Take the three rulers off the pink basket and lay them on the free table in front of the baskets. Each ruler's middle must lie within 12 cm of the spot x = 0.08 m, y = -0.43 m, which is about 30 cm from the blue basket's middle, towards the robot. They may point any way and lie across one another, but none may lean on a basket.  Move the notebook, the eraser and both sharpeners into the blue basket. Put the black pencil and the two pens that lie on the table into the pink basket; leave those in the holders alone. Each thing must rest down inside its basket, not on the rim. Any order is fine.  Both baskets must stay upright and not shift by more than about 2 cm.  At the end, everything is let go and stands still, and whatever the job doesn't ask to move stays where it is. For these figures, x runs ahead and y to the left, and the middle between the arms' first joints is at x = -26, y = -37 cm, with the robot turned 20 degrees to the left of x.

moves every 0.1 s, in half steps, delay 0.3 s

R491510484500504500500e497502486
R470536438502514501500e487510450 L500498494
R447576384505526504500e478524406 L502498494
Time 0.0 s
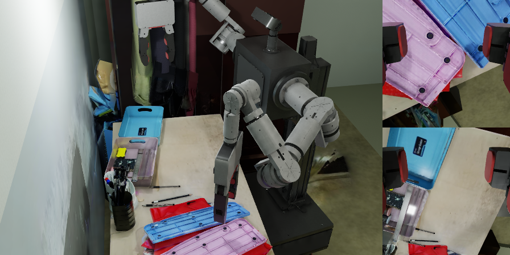C535 R455721715502600497594500535106e489652757 L527774522500600502540499592106e569711496

R433614347505532508500e475542378 L501498496
R436638329504534512500e481558363 L501498496
R450650325501532513500e492570360 L501500496
R468644341500526513500e505572372
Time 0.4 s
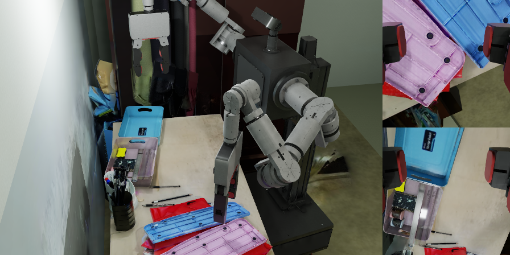C535 R446732698499600498598501521106e487656744 L527774522500600502540499592106e569711496

R486616373498518510500e515562397
R496570419500508506500e514540435
R500526470e509516471
R501504496
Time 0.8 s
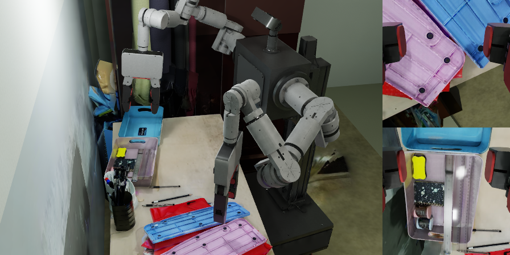C535 R437762663490599500599510499106e485669719 L527774522500600502540499592106e569711496

hold
hold
hold
hold
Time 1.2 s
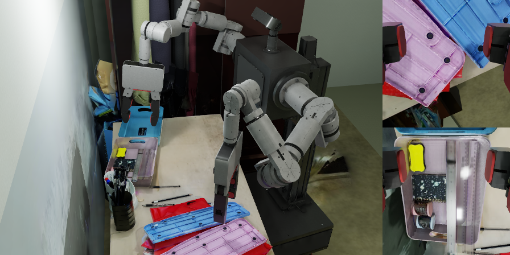C535 R437769657488599500599512497106e486674711 L527774522500600502540499592106e569711496

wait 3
R500510487499502502500e499506497
R504538455498502506500e497524486
R515570408494500511500e497544473
R541592357486498514500e499562463
R574596319476498512500e505574459
R614584293466496506500e510578457
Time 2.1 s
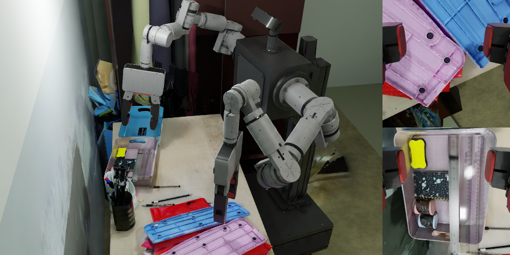C535 R436774650484599500599516495106e486677709 L527774522500600502539499592106e569711496

R648560286460492498500e517576459
R662532307460492492500e522568463
R644508349467494490500e519552471
R596496410479496492500e513532483
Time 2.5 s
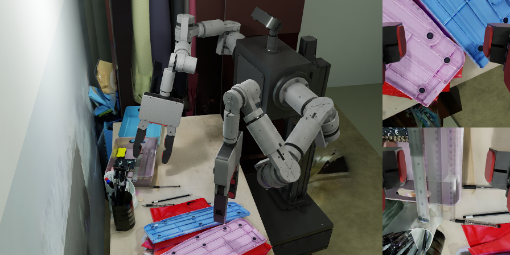C535 R455792611478595479598521493106e488692701 L527774522500600502539499592106e569711496

R538496467491498496500e504512495
R504500495
hold
hold
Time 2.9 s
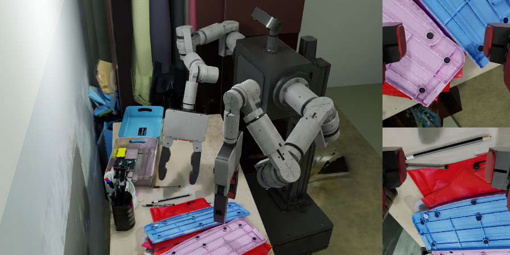C535 R482794583485590459599513494106e491702695 L527774522500600502539499592106e569711496

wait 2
R493508502
R483516504
R481520506
R482520504
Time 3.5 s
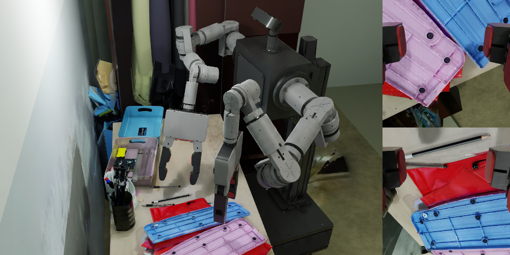C535 R482794583485590459599513494106e491702696 L527774522500600502539499592106e569711496

R478514502
R476506502
R474502501
R474500501
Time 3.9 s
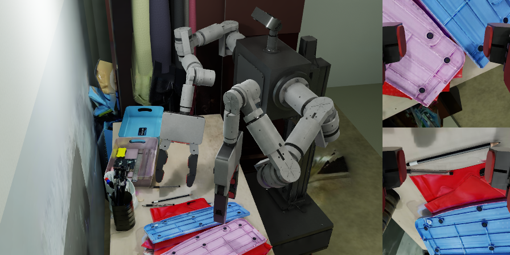C535 R478798584485590459599513494106e490704697 L527774522500600502539499592106e569711496

R474498501
R474498501
R472496500
R472496500
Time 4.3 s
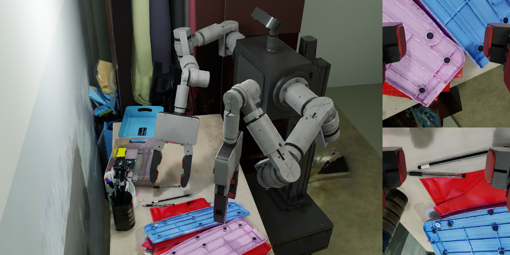C535 R471799584485590459599514494106e489704697 L527774522500600502539499592106e569711496

R474498501
R474498501
R472496500
R475496499
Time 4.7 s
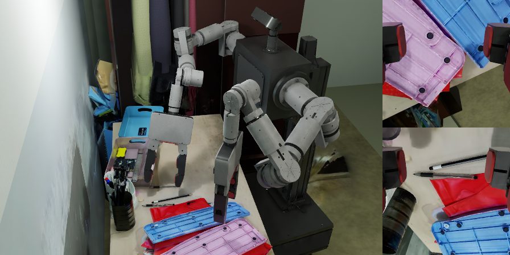C535 R465799585485590459599513493106e489704697 L527774522500600502539499592106e569711496

R475498499
R475498499
R474496501
R477496500
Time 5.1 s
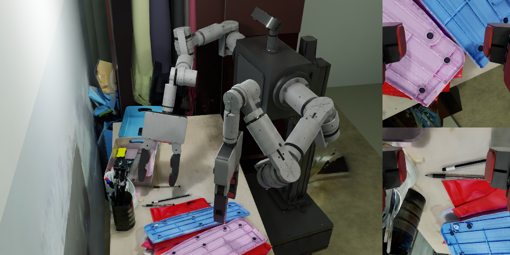C535 R459798585485590459599513493106e490703697 L527774522500600502539499592106e569711496

R487498500e511506489
R494490500e507502492
R494484500
R499478502
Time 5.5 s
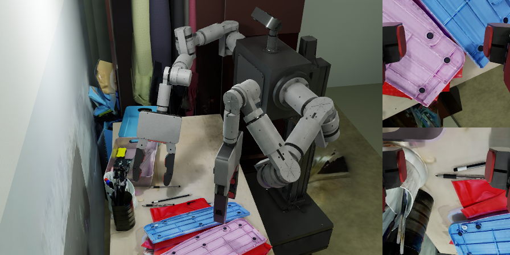C535 R454797585485590459599513493106e491703695 L527774522500600502539499592106e569711496

R506474500
R508474501
R508474501
R506472502
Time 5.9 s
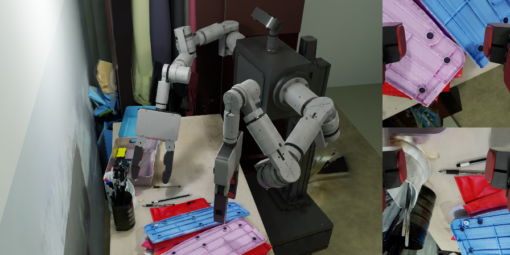C535 R453794585485590459599514493106e492702695 L527774522500600502539499592106e569711496

R506472502
R504486501
hold
hold
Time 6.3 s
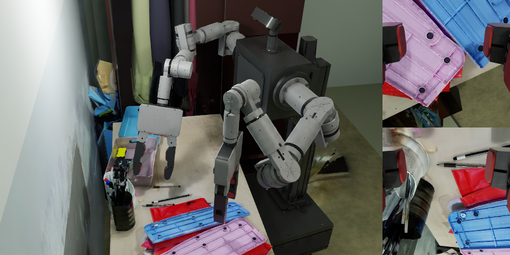C535 R455788585485590459599514494106e492699695 L527774522500600502539499592106e569711496

hold
R461508547507506498500e486492514
R385524653517516494500e450478560
R346528735524524488500e423470602
R384518700518520487500e442476587
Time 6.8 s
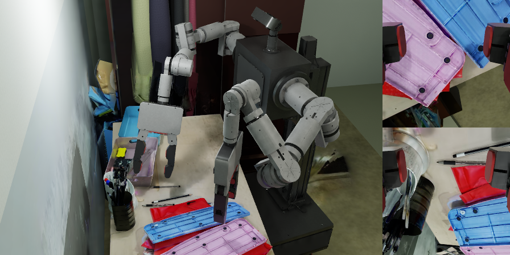C535 R455787587485590459599513493106e490697697 L527774522500600502539499592106e569711496

R458504585507508494500e476488540
R496500511
hold
hold
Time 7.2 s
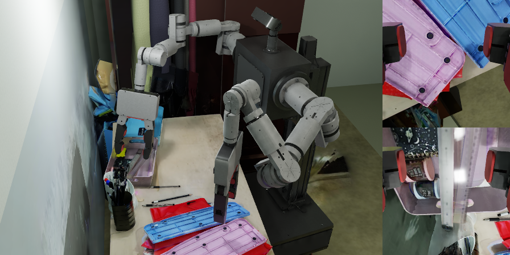C535 R430792625487596474598508481106e480693711 L527774522500600502539499592106e569711496

hold
R503510499
R503522497499500497500
R504524495
R503524497499500497500
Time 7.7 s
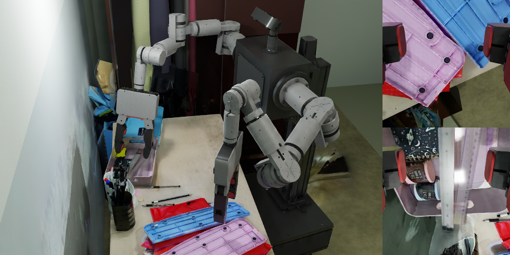C535 R430792625488596474598508481106e479693712 L527774522500600502539499592106e569711496

R503526497498500495500
R503526497
R501524496
R501526498501500498500
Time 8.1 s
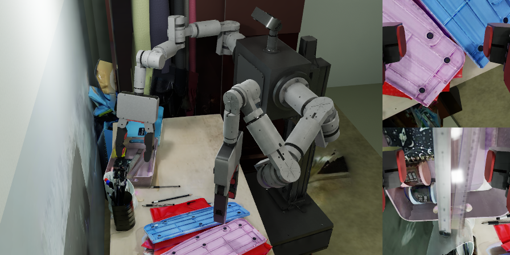C535 R431797624490596473598505481106e479696711 L527774522500600502539499592106e569711496

R501526498
R500526500
R500526500
R499526502503500499500
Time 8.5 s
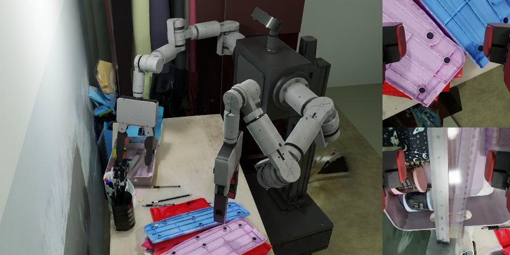C535 R431802624492596473598503481106e479699710 L527774522500600502539499592106e569711496

R500514500503500499495e511512483
R503504499502500501495
R501502498500500500495
R500502500500500500495
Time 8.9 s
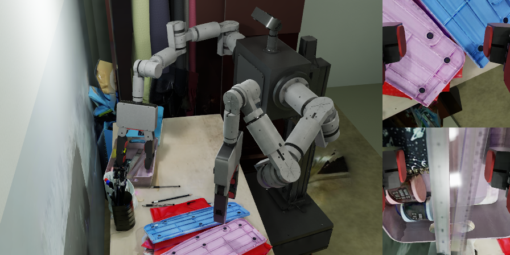C535 R431807624492596474598503481100e480701708 L527774522500600502539499592106e569711496

R500502500500500500495
R500500500500500500495
R500502500500500500495
R498502499500500500495
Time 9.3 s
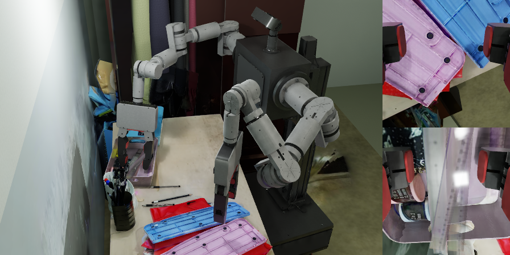C535 R431808624492596474598503481082e481702707 L527774522500600502539499592106e569711496

R500502500500500500495
R501502498500500500495
R501504498500500500495
R500504500500500500495
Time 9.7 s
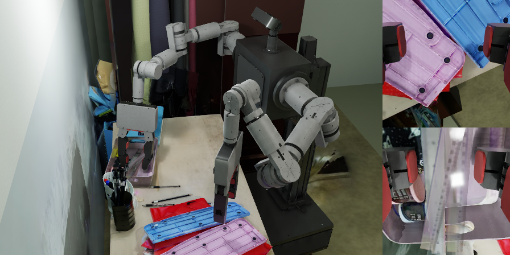C535 R431808624492596474598503481075e481702707 L527774522500600502539499592106e569711496

R500504500500500500495
R501506498500500500495
R500506500500500500495
R498506499500500500495
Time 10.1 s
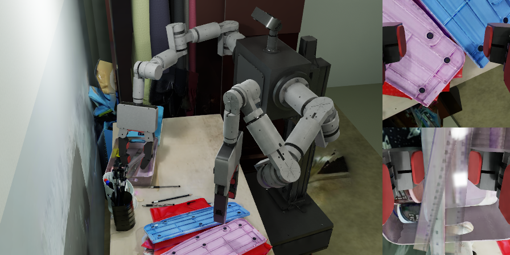C535 R432809624492596474598503481056e481703707 L527774522500600502539499592106e569711496

R498508499500500500495
R500506500500500500495
R501506498500500500495
R500508500500500500495
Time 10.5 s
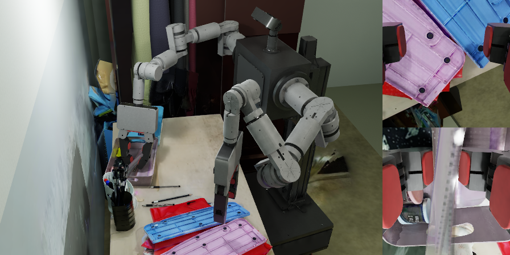C535 R431810623492596474598503481034e481703707 L527774522500600502539499592106e569711496

R500508500500500500495e500514500
R501506498500500500495
R506494500501486503496
R509480499502472507495
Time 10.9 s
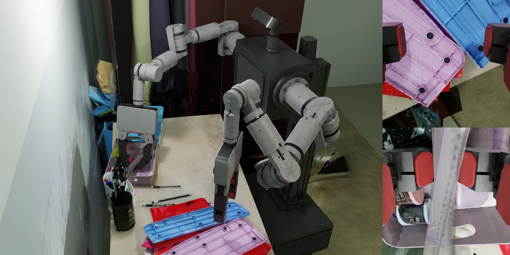C535 R431811623491596474598504481016e481704707 L527774522500600502539499592106e569711496

R510478497502466505500
R508478496502464505500
R510476495500472504500e512484485
R511476493501478503509
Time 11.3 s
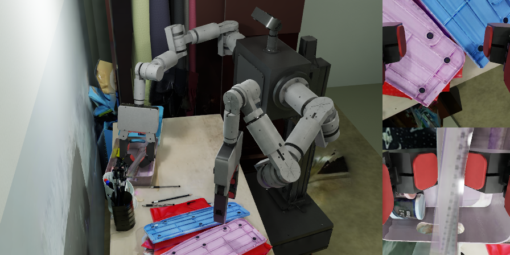C535 R433809622493596473600506495002e481704707 L527774522500600502539499592106e569711496

R508476495501488503500e508488490
R508474495e491498512
R504474495
R503476497499500502500
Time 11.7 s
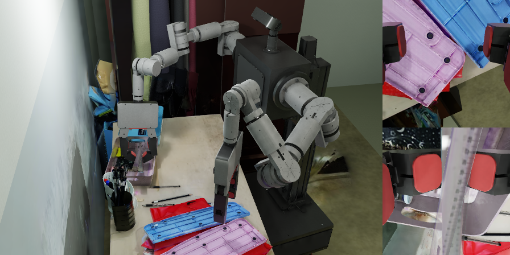C535 R435803621495596474598510516002e484700704 L527774522500600502539499592106e569711496

R506474496e479496528
R505476498497500501500
R503476497e486494520
R503476497499502502500
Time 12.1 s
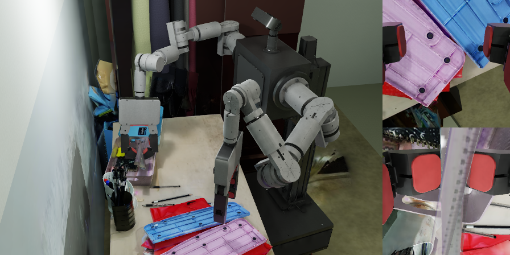C535 R436798620494596473598511516002e483699705 L527774522500600502539499592106e569711496

R504474495
R504476495499500502500
R506474496e494490511
R507474494499500504500
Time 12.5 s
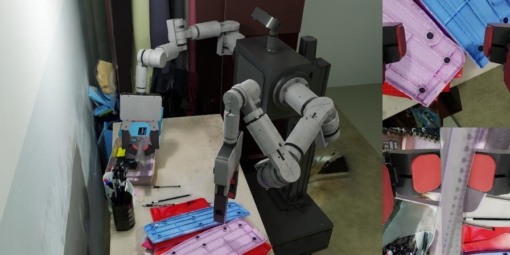C535 R437793620492596472598512515002e481697708 L527774522500600502539499592106e569711496

R501486498e495496509
hold
hold
hold
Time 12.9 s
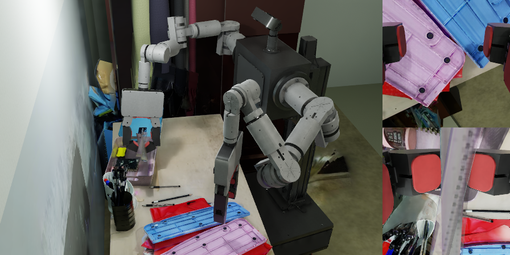C535 R438787618491595471598514515002e481695709 L527774522500600502539499592106e569711496

hold
R503498499e501498498
R514494492e500496500
R526486486498502499500e499492504
R540482485498504499500e496490511
R554484488e496488511
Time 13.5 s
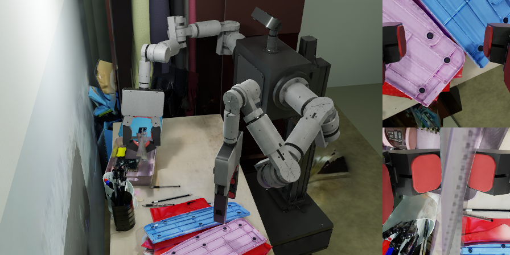C535 R438787618490595471598515515002e480695709 L527774522500600502539499592106e569711496

R564486494500504500500e495486513
R577492505503506499500e494482515
R587502518505506498500e497480514
R592512534507506498500e496480516
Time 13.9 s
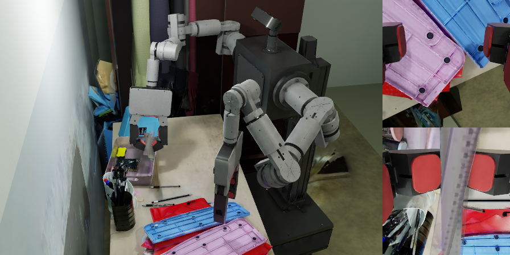C535 R448784615490595470598514512002e480693711 L527774522500600502539499592106e569711496

R592522551511508500500e496480518
R589530572513510499500e496480516
R585536587515510499500e495480519
R574540598515510499500e497480520
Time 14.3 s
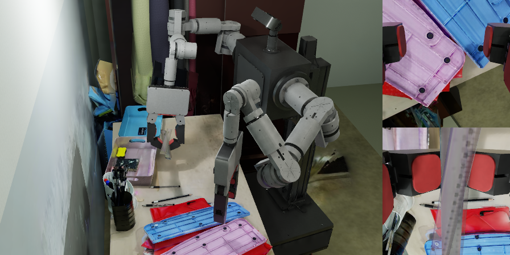C535 R467785620490596475599513508002e478689715 L527774522500600502539499592106e569711496

R564540603515508501500e497482520
R552536605516510502500e498484516
R542532599516510502500e500486513
R528526585512508502500e500488513
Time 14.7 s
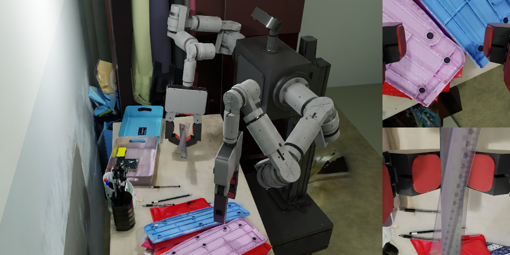C535 R485793640489598487599512502002e478685719 L527774522500600502539499592106e569711496

R519518565507504503500e498490512
R509510538506504502500e500494504
R503504514e500498500
hold
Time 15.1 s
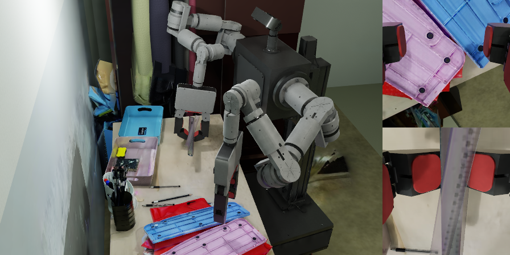C535 R493799660486599498599514497002e477682722 L527774522500600502539499592106e569711496

hold
hold
hold
R500508500500498500490
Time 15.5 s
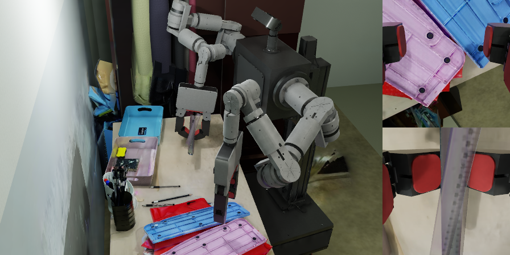C535 R494800663486599500599514496002e477681722 L527774522500600502539499592106e569711496

R500518500
R500520500
R501520498
R501522498
R502522501
R500520500
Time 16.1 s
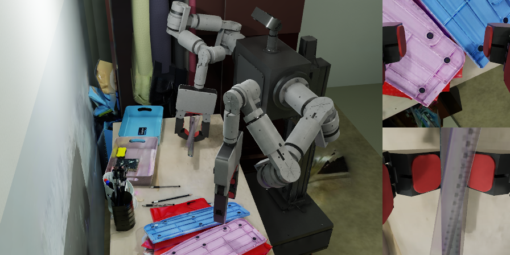C535 R493803663485599500599515496002e477683722 L527774522500600502539499592106e569711496

R500520500
R500512500500500500540
R500502500500500500540
R500500500500500500540
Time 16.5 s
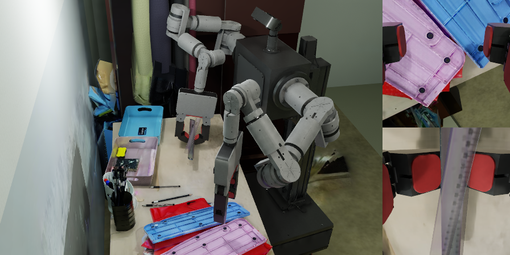C535 R493808663485599500599515496002e476685721 L527774522500600502539499592106e569711496

R500500500500500500540
R500500500500500500540
R500500500500500500528
R500488500500500500524
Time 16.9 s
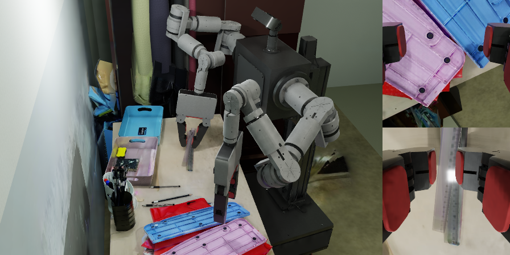C535 R493809663485599500599515496064e476686721 L527774522500600502539499592106e569711496

R501478498
R501474498
R499474502e506474507
R499476502e506474507
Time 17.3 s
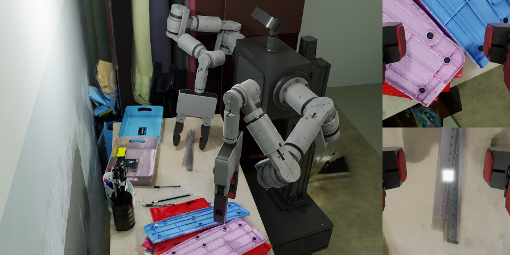C535 R494807663486599500599514496106e476685721 L527774522500600502539499592106e569711496

R500474500
R500474500
R500474500
R500476500
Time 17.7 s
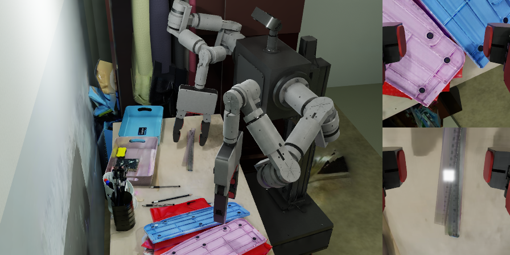C535 R494802663485599500599515496106e478681722 L527774522500600502539499592106e569711496

R500476500
R499474502
R499474502
R498476499
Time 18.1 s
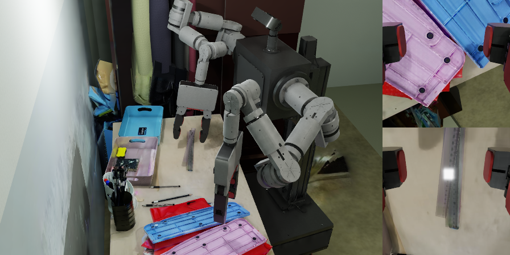C535 R494797663486599500599514496106e478678722 L527774522500600502539499592106e569711496

R498474499
R500474500
R500476500
R500476500
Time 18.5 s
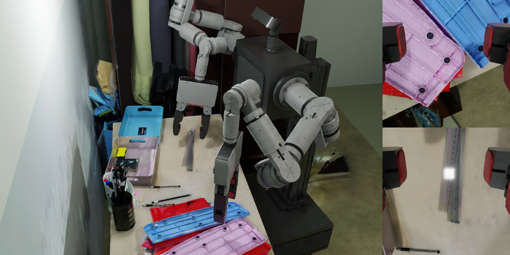C535 R494791663486599500599514496106e479675723 L527774522500600502539499592106e569711496

R500474500
R499484502
hold
hold
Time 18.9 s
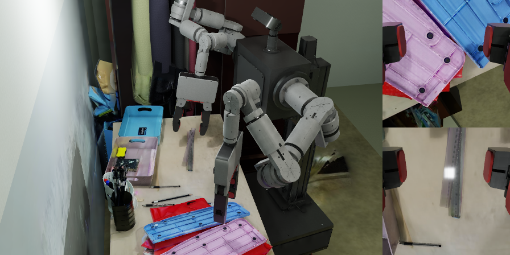C535 R494786663485599500599514496106e480673724 L527774522500600502539499592106e569711496

hold
R492500488498500499500e497504501
R465502461493500502500e495514496
R426502430489500507500e491526490
R387502413487500512500e490536486
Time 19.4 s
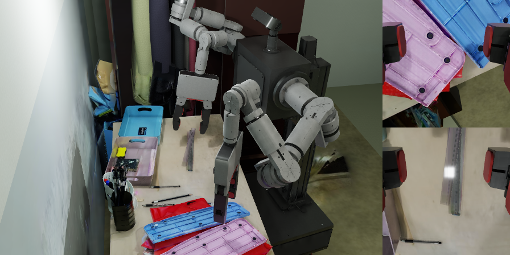C535 R494784662486599499599514496106e480672724 L527774522500600502539499592106e569711496

R351504412487502518500e489544485
R320506426489502524500e487550482
R298508452494502528500e489554483
R287510486501504530500e492556482
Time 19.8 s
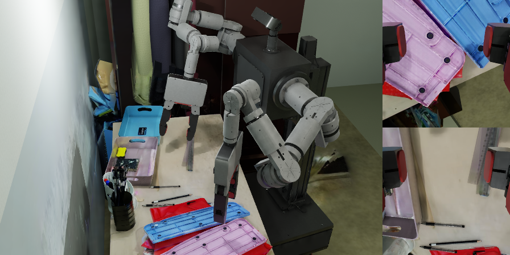C535 R474784647479597491598521494106e479678722 L527774522500600502539499592106e569711496

R296512520510504531500e494554481
R317510545515504529500e497550484
R350506553516502525500e499542487
R390504548515502518500e499532491
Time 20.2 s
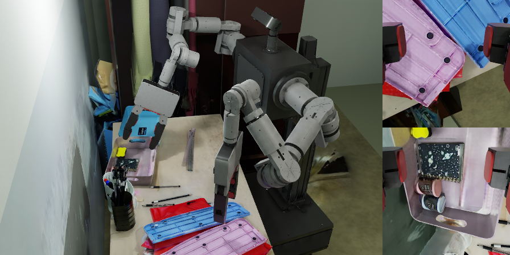C535 R431786640459591490591540492106e476689719 L527774522500600502539499592106e569711496

R437502532509502510500e500518494
R478500513e501506498
hold
hold
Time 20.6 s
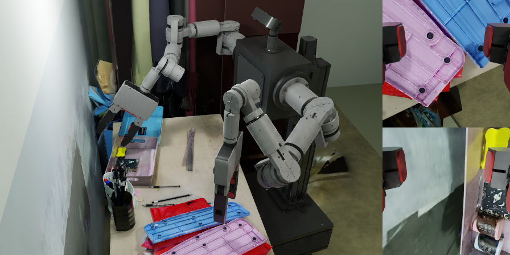C535 R402787651445583501583555495106e476697716 L527774522500600502539499592106e569711496

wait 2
R498512499
R494524498
R494528498
R492526499
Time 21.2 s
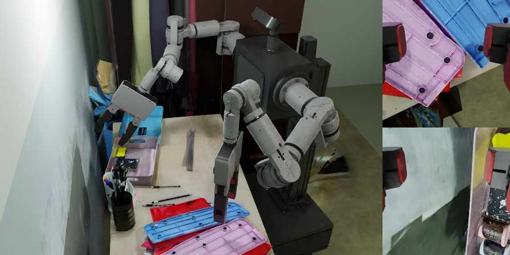C535 R400788652444583502583556496106e476698716 L527774522500600502539499592106e569711496

R492526499
R494526500
R500526500
R504526500
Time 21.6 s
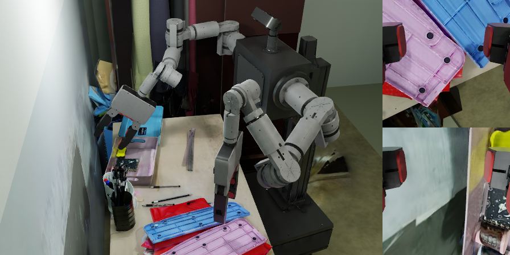C535 R399793651444583501583556496106e476701716 L527774522500600502539499592106e569711496

R513522499
R518518498
R522514500
R525510501
